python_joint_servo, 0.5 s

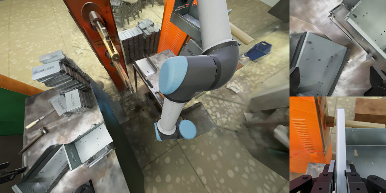R joints -208 -65 48 -99 -128 51, 637 -770 553, 2 -71 -70, -100 -4 1, 10. L joints -204 -117 115 -89 -91 17, 328 410 326, 0 -2 -100, -66 -75 1, 85. Camera 151 -182 792, 31 -20 -93, -53 -85 0
right.servo_j([-3.625, -1.132, 0.830, -1.725, -2.237, 0.886])
right.gripper.move(0.010)
left.servo_j([-3.565, -2.047, 2.013, -1.550, -1.585, 0.304])
left.gripper.move(0.085)

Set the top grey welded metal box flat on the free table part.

right.servo_j([-3.536, -0.910, 0.526, -1.588, -2.262, 0.958])
right.gripper.move(0.000)
